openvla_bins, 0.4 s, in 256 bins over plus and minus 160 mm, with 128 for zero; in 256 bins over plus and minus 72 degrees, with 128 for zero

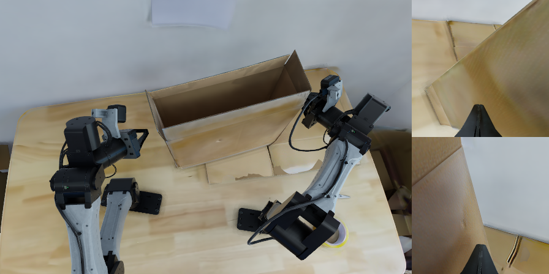R 257 -120 772, -62 -64 47, 79 -51 35, 0. L -166 -11 739, 52 -39 76, 82 -4 -58, 0. Camera 970, 0 -36 -93

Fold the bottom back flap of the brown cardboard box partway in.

130 128 128 122 127 137 0 123 91 58 161 109 152 0
